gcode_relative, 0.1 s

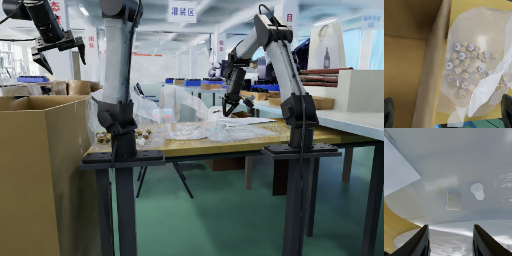R 418 -146 65, 5 27 -96, -99 15 -1, 40. L 201 430 256, 56 -17 -81, 16 -94 30, 97. Camera -692 178 220, 97 -15 -19, -15 -99 0

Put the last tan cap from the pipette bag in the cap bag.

T1 G91 G1 X0.2 Y-0.3 Z0.3 A0.0 B0.0 C0.0 S40.6
T2 G91 G1 X0.0 Y0.0 Z0.0 A0.0 B0.0 C0.0 S98.2
